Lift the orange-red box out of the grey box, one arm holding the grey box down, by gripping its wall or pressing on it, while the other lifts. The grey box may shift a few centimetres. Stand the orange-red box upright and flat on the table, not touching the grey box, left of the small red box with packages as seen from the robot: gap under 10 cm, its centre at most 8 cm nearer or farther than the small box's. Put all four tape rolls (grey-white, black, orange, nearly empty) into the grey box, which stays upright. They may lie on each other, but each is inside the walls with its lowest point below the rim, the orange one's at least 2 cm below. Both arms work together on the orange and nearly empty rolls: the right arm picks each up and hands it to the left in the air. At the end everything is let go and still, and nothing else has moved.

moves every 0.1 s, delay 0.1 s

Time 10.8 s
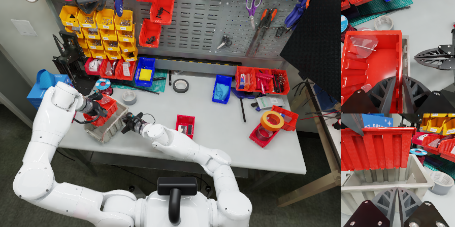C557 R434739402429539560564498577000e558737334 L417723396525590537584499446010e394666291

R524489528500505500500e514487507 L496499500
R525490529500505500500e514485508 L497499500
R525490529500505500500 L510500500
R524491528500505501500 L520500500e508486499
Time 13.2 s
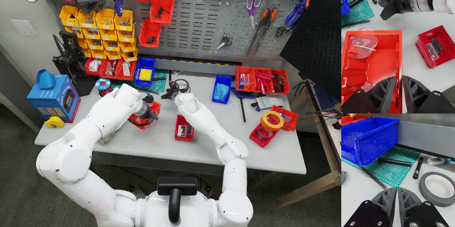C557 R498746458468555577593501537000e573720340 L477725392523591534584499446010e428636298

R530505518499508500500 L507509502
R527505517499507500500 L505508501e519493500
R515499511500504500500 L500505502e518492498
R509496508500503500500 L498505503500497501491
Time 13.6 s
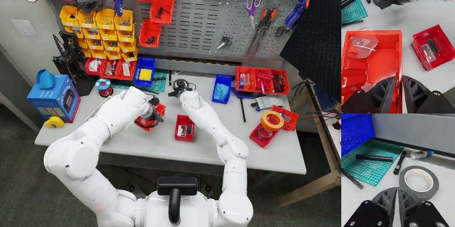C557 R510751464477558578596501527000e573719341 L483729392523591534584499445010e433635300

R509496508500503500500 L500506504500497500491
R511497508500503500500 L502508504
R509497507501503500500 L503508503
R507497507501502501500 L503508502
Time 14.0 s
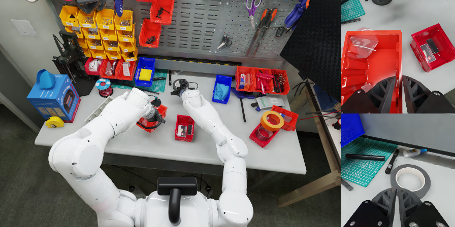C557 R515752466481559578597500523000e572718341 L485732392523592533584499446010e436634301

R507497507500502501500e500492502 L502508503e514496500
R505495505e500492502 L499505503e512496499
R506494506502502499500 L494502503501497501491
R506496506 L493499504501497500491
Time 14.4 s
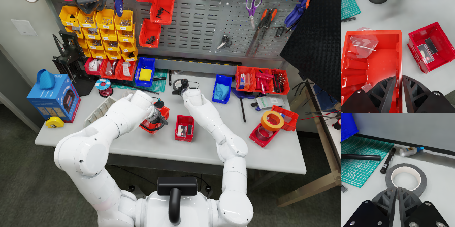C557 R517753468483560578598500521000e571717342 L488735391523592533584499445010e439633302

R505496505501502500500 L493498504501497500491
R504495505 L493498505501497500491
R503495505500501501500 L493498505501497500491
R505495505 L496499503
